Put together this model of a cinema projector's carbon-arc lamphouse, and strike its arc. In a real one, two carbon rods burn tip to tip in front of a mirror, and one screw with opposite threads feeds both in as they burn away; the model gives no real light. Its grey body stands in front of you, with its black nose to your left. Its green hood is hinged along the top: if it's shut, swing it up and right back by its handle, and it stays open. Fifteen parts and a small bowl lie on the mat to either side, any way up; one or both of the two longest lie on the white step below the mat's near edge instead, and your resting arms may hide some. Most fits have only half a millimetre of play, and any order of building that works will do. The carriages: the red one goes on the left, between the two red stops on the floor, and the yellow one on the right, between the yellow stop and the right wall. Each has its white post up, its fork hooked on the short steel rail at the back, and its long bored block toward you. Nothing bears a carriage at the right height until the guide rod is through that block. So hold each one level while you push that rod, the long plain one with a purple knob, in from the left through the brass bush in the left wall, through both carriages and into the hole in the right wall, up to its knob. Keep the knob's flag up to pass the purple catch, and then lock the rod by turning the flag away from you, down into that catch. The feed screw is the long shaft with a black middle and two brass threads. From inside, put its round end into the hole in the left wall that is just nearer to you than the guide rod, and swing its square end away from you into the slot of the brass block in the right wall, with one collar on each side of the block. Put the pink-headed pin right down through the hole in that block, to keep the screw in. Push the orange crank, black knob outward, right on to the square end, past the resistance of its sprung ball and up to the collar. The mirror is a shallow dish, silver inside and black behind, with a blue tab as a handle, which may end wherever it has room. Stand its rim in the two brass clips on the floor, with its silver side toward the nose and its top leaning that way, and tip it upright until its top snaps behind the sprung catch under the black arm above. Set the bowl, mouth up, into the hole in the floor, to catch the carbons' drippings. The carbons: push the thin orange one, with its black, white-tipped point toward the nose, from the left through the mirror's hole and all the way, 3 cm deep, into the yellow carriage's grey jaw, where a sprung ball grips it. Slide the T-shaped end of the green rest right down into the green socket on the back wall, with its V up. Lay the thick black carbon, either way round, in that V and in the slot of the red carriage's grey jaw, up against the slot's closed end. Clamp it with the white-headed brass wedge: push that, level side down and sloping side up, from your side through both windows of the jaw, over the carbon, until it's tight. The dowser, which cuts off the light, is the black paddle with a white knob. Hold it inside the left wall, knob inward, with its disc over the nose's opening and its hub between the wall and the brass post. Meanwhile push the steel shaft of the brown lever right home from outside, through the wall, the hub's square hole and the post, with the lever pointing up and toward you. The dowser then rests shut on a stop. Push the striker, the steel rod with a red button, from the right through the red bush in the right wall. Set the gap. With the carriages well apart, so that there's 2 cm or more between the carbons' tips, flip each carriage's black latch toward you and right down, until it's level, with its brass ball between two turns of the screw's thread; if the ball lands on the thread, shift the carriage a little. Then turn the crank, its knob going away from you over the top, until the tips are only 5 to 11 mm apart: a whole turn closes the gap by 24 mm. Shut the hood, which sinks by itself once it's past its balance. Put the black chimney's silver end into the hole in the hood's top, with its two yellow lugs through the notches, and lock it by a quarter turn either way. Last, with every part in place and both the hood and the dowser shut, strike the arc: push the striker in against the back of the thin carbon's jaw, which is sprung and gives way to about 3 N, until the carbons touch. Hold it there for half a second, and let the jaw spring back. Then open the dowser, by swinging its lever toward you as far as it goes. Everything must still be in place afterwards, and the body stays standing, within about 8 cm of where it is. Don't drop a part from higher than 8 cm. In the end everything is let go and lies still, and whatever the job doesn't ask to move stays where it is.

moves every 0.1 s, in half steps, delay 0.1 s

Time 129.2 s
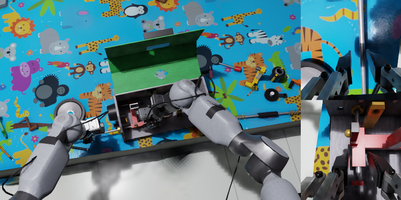C570 R489834348449586491479498598030e586746291 L441834338510598518523515404023e408729240

L501504494
L503504494
L503504494
L503504494
L503504494
L503504494
L501504494
L501502494
L501502496
L501502496
L501502496
L501502496
L501502496
L501502496
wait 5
R516476503 L499476494
R530452505 L496450489
R541440509504500501500 L495434493502498500500
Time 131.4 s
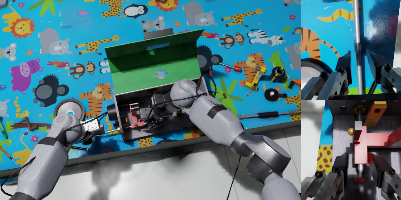C570 R492830348450586490479499598030e590745291 L440831334510598516524514404023e406727238

R542442503506498499500 L496428499
R551460489507494493510 L496428501505492497500
R558476480510490490510 L491430503507486493500
R559484476510488490507 L490436500507484493500
R561486474510490488500 L491438496507482493500
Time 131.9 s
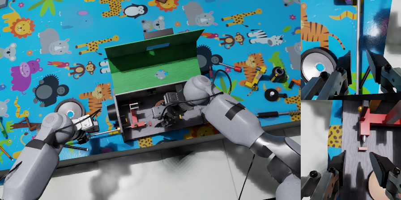C570 R507822346457590493473494596039e604742289 L438814333512597520533515407023e400721232

R561486476512490488500 L492432497507482493500e489490461
R562486472510488488500 L491430496507482493500e489488461
R538490480505492493500e541478499 L496454501507490495500
R537488484507494493500e541476497 L492454501507490497500
R554486483512492490500 L493444495505484493500
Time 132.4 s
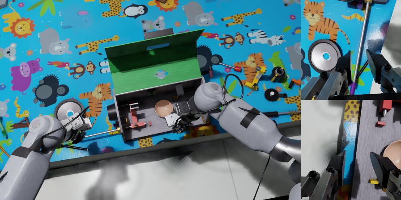C570 R521820340466594497466490594039e617738287 L437801331514595526547517413023e396715224

R564484481512490488500 L486430498510484490500
R535490484505492493500 L490456500504488499500
R508494489 L494482501501494504500e457364537
R526492488505494495500 L494496501499498506500e473400538
R556488481510492490500 L490496500e488448520
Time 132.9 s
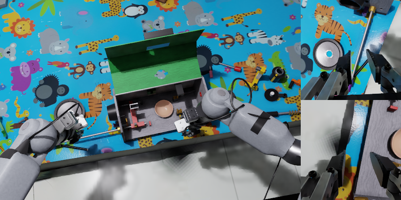C570 R531818338472596501461487591039e625734285 L436792331517594531555518418023e391703223

R569488476511490486500 L489496502
R538490480505492493500 L497496504
R534490482507494493500 L499496504
R552488479510492490500 L499496504
R566488473510490488500 L499496504
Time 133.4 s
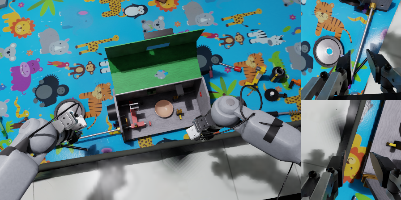C570 R547815333483598508453484587039e635727280 L435792330515594531554518418023e390696225

R538490482505492493500 L499496504
R538490482505492493500 L499496504e499488508
R554488481510490490500 L499498504e499486508
R567488475510490488500
R536492480505492493500
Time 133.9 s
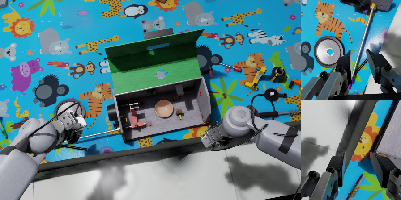C570 R562813329492599515446483582039e643720276 L435792330515594531554518418023e390695225

R533496506508492491500
R548500527511488486500
R554500530511490486500
R543504542510492488500
R539508556510490488500 Le499488508
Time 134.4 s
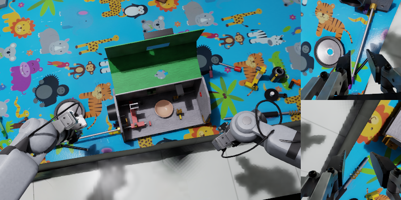C570 R574814333502597523437483576039e647716274 L435792331515594531554518418023e389694225

R539508566510490488500 Le499486508
R523504543507496493500
R523504543508496491500
R531506554510492490500
R539508564510490488500
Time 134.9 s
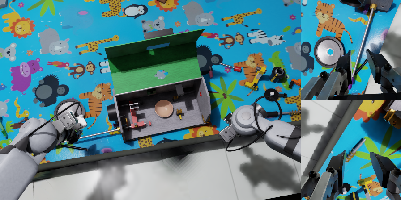C570 R582816346509595531431484570039e646716276 L435792331515594531554518418023e389693226

R527506541506494491500
R521506540506494491500
R529506554510492490500 Le499488508
R539508564510492488500 Le499486508
R526506539506494491500
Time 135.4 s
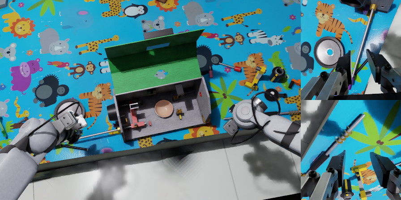C570 R589818358516591538425486565039e644717279 L435792331515594531554518418023e389692226

R523504541507494493500
R531506554510492490500
R541508564511492486500
R523506541505494493500
R524506539505494493500
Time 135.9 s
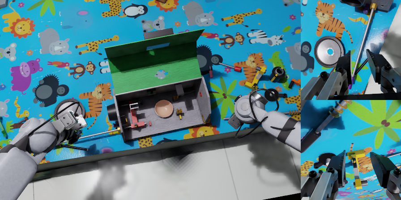C570 R598820371522586546420489559039e641718281 L435792331515594531554518418023e389691227

R533506555510492490500 Le499486508
R539508564511492486500 Le499484508
R526506539506496491500
R523506541505494493500
R531506554510490490500
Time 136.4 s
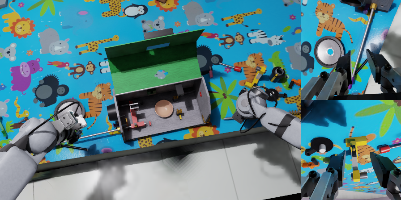C570 R605822382526581553415493552039e639719284 L435792331515594531554518418023e389689227

R541506558510492488500
R528506537506496491500
R520504534505496493500
R516504535505494495500 Le499488508
R519504530503496494500 Le499486508
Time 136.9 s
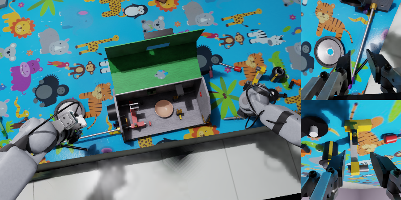C570 R612823392529575560412496547039e636720286 L435792331515594531554518418023e389689228

R518500525503498494500
R510500522505498497500
R507500519503498496500
R507500516503498496500
R503500517
